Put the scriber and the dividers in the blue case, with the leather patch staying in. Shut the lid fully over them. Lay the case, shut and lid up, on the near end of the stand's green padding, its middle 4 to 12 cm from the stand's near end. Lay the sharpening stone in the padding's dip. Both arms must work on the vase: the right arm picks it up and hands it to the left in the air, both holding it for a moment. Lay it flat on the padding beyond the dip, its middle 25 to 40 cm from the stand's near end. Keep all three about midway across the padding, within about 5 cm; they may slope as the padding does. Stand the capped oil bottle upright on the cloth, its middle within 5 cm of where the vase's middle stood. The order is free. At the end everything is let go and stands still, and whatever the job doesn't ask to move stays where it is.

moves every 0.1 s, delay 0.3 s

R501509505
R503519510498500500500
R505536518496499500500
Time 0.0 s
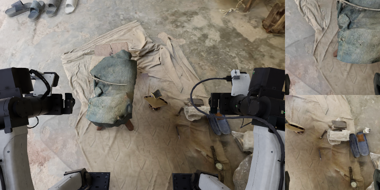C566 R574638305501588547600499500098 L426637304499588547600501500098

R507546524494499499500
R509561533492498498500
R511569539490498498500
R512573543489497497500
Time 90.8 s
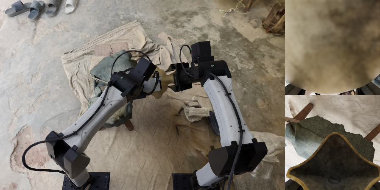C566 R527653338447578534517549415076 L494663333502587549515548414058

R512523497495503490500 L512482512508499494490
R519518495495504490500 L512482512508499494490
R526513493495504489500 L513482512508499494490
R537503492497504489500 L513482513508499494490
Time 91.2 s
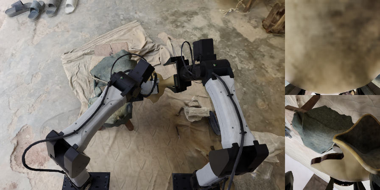C566 R525649339442574536516553417089 L492665331498589545513545412058

R544495490500503488500 L513482513508499494490
R549490493505502487500 L505482519508499494490
R551486496510501486500 L497483526508499494490
R548487499513500486500 L495484533508490487490
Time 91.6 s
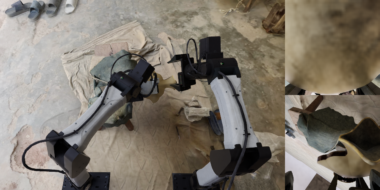C566 R531644339443572539513555417089 L492665331498589545513545412058

R545490503514500486500 L496485537508480481490
R536498504511500487500 L504485538508472474490
R529503506509500488500 L512484538509467469490
R520511506504501489500 L516481538510464467490
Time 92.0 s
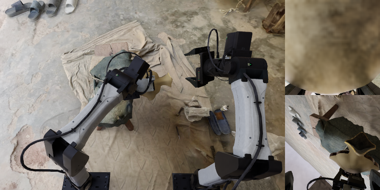C566 R545632340446566551513567427089 L486665334496590544518544412058

R514516504500501490500 L515478538510461466490
R510519503498502490500 L514476538511460465490
R510520503496503490500 L513476537511459465490
R511522503496504490500 L511476536511459466490
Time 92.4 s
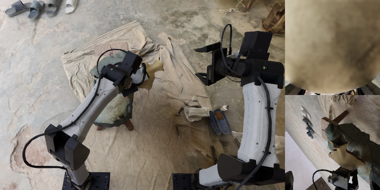C566 R551626340446561558516575436089 L483668339497591542552537423058

R511523503495504490500 L512475537511459467490
R511525503495504490500 L512474539512459467490
R511525503495504490500 L511473540512459467490
R511525503495504491500 L509472540513459468490
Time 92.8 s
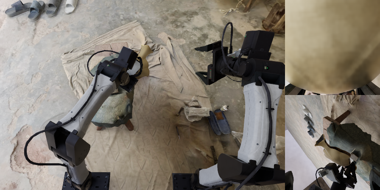C566 R551625340446559559517577438089 L481668343501591542584521451058

R511525503495504491500 L508472540513459468490
R511525503494504491500 L507472540513459469490
R511525502494504490500 L506472540513459470490
R511526502494504490500 L505472541513459470490
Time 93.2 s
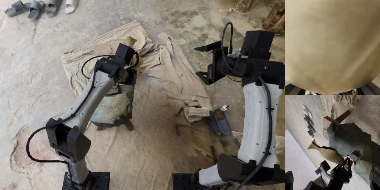C566 R551625341446559559517577438089 L480668347505591542599500489058

R511526502494504490500 L504472542513459471490
R511527502494504491500 L502473542513459471490
R511527502494504491500 L501474542513459472490
R511527502494504491500 L499476541512459473490
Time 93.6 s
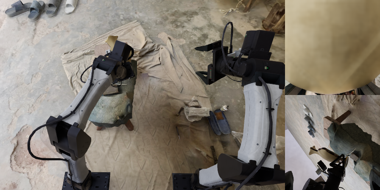C566 R551625341446559560517577439089 L479668352507590544593478530058

R511527502494505491500 L498478541512460474490
R511527502494505490500 L498482540512462476490
R511525503494505491500 L497485539512465477490
R512522503495505491500 L499489535511472483490
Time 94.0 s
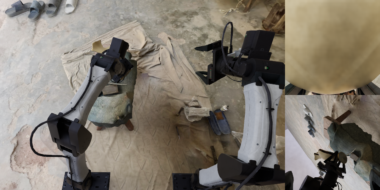C566 R551625341445559559517577439089 L478668357508588547566460564058

R512522503495505491500 L500491532510479487490
R512522503495505491500 L501495527508488493490
R512522503495505491500 L502497525506493497490
R512522503495505491500 L501499523505497499490
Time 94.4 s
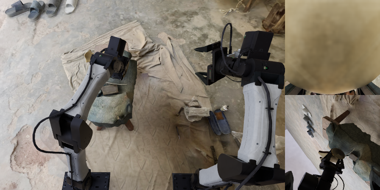C566 R551626340446560559517577438089 L476671362508587549532451581058

R511522503495505491500 L501500522504498500490
R511522503495505491500 L501503515502499501490
R511521502495505492500 L502504512501500502490
R511519502495504492500 L504505507500500502490
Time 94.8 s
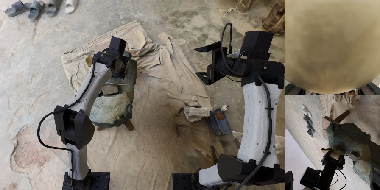C566 R551626341446560559518577438089 L476676365509588547523452585058

R511519502495504492500 L506505504499500502490
R510518502495504493500 L505500505
R510518502495505493500 L504495507503500502490
R510518502495505493500 L502496508503500503490
